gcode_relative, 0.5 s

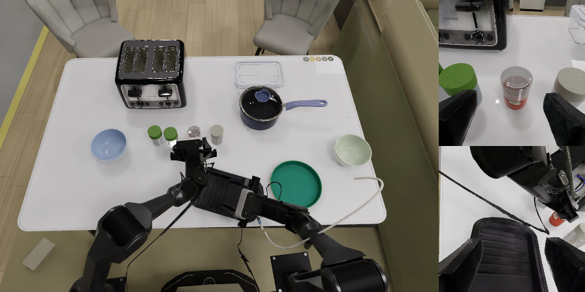R 264 -98 133, 48 78 -41, 87 -35 35, 63. L 472 18 97, 89 5 -45, 4 -100 -3, 65. Camera 5 -46 975, 45 -3 -89, -6 -100 1

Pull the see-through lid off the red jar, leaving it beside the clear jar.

T1 G91 G1 X-28.1 Y-7.5 Z-14.6 A-1.9 B4.9 C4.7 S64.1
T2 G91 G1 X-0.7 Y-0.6 Z-1.0 A0.3 B-0.2 C-0.1 S66.5
